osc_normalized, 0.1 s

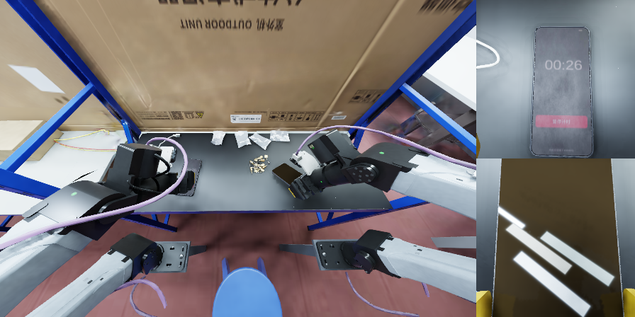R 212 -184 81, 22 13 -97, 55 -83 1, 75. L 227 260 116, 60 -2 -80, -5 -100 -1, 92. Camera 34 52 528, 54 -1 -84, -1 -100 1

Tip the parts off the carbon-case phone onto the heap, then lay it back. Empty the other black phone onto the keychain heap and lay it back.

[0.011, -0.080, -0.014, 0.018, -0.027, -0.031, -0.29, 0.007, -0.005, 0.003, -0.007, -0.002, -0.006, -1.00]
